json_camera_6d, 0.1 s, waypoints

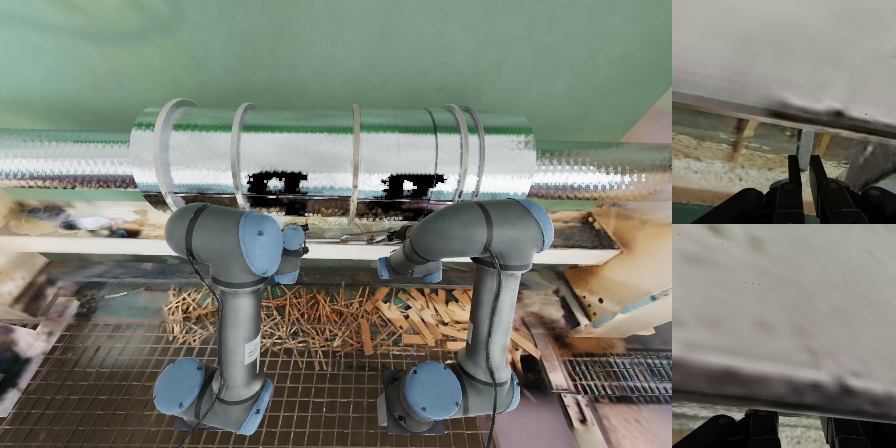R 255 42 1176, -25 1 97, -93 26 -24, 28. L -186 22 1148, -15 -7 99, -96 23 -13, 9. Camera 942, 2 -64 -77
{"right": {"position": [0.255, 0.042, 1.176], "rotation": [0.257, 0.965, 0.060, -0.933, 0.264, -0.245], "gripper": 0.028}, "left": {"position": [-0.186, 0.022, 1.148], "rotation": [0.220, 0.970, 0.103, -0.963, 0.233, -0.133], "gripper": 0.009}}

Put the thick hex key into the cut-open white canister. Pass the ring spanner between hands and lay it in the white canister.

{"right": {"position": [0.255, 0.042, 1.176], "rotation": [0.260, 0.963, 0.070, -0.930, 0.269, -0.249], "gripper": 0.000}, "left": {"position": [-0.189, 0.013, 1.138], "rotation": [0.230, 0.960, 0.159, -0.962, 0.248, -0.109], "gripper": 0.000}}
